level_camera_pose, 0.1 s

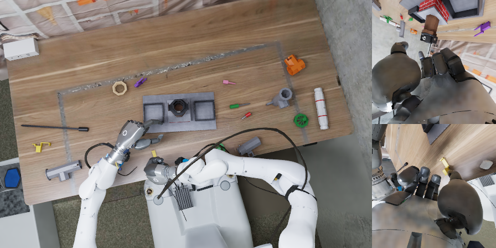R -118 1309 46, -15 82 55, 97 1 24, 29, tips -48 -140 239, -47 -179 238, -11 -127 172, 11 -127 167, 23 -134 139. L -100 1207 176, 75 61 25, -7 -30 95, 34, tips -73 142 220, -73 187 222, -32 148 127, -13 151 125, 2 166 111. Camera 1384, 0 99 16, 100 0 0
R471827262485582555597501524029t500500500i500500500m500500500r500500500l500500500 L475802294575561525493470595034t500500500i500500500m500500500r500500500l500500500

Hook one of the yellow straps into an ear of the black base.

R469828261485582555597500526031t500499500 L475802294575561525493470595036
